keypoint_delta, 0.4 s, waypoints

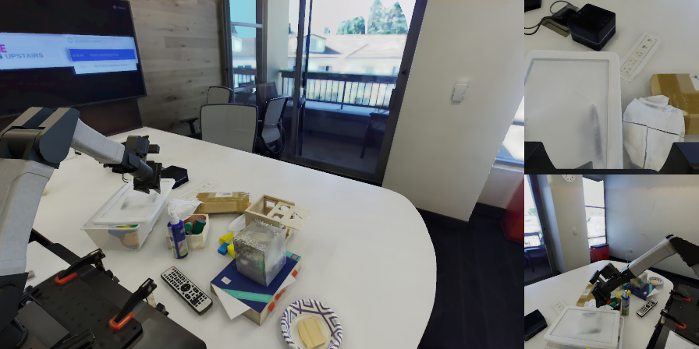R -412 478 827, -3 68 73, 100 0 3, 38. Camera 654, 0 44 90, 100 0 0

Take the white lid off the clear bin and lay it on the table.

R506538537497494506506494505
